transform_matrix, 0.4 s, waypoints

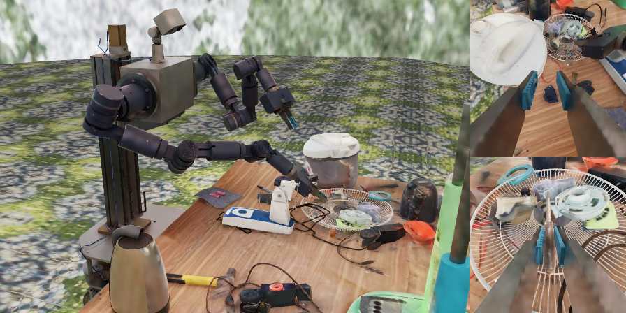R 688 -44 65, 72 25 -65, 31 -95 -3, 13. L 506 185 266, 59 -20 -78, -33 -94 0, 26. Camera 950 -1740 846, -32 88 -34, 94 34 0
right matrix: 0.623 0.305 0.721 0.688 0.176 -0.952 0.251 -0.044 0.763 -0.030 -0.646 0.065; gripper: 0.013
left matrix: 0.736 -0.327 0.592 0.506 -0.258 -0.945 -0.202 0.185 0.626 -0.004 -0.780 0.266; gripper: 0.026

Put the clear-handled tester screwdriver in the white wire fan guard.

right matrix: 0.614 0.315 0.724 0.686 0.182 -0.949 0.258 -0.044 0.768 -0.027 -0.640 0.045; gripper: 0.000
left matrix: 0.736 -0.327 0.592 0.506 -0.257 -0.945 -0.202 0.185 0.626 -0.004 -0.780 0.266; gripper: 0.024
